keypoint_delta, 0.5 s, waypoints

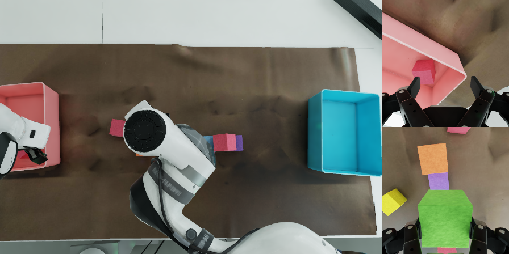R -58 677 48, 1 100 2, 6 -2 100, 61. L -494 724 27, -25 95 -17, 60 2 -80, 87. Camera 899, 3 99 13, 100 -3 0

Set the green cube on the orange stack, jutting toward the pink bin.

R398523481505499535490502456 L382561507506494487490499485
